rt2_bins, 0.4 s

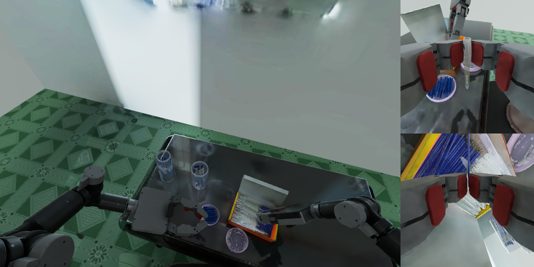R 384 -270 40, 22 46 -86, -39 85 36, 15. L 322 -22 164, -4 -93 -37, -100 4 -1, 13. Base. Camera 81 0 925, 67 0 -74, 1 -100 1

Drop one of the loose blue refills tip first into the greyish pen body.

0 130 128 126 128 128 128 216 128 128 128 128 127 128 224 128 128 128
